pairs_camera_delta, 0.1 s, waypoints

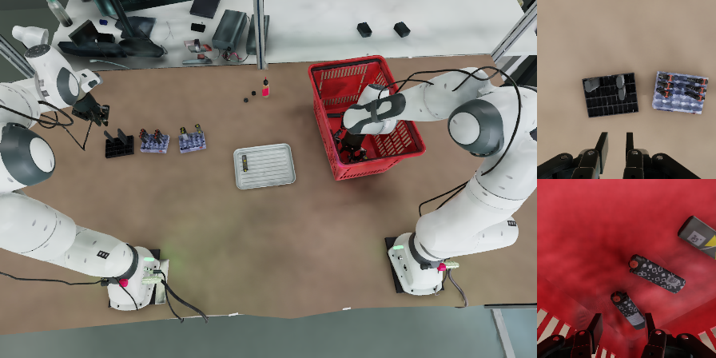R 321 -76 1262, -15 69 71, 89 41 -21, 49. L -650 -220 1149, 1 41 91, 100 -7 2, 22. Camera 1166, -1 -41 -91

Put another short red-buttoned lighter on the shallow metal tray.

R: position x=+2 y=-1 z=+4 rotation rx=+0.6 ry=-0.4 rz=+0.0 grip=+1 | L: position x=-1 y=-1 z=+1 rotation rx=+0.0 ry=-0.2 rz=+0.0 grip=-1
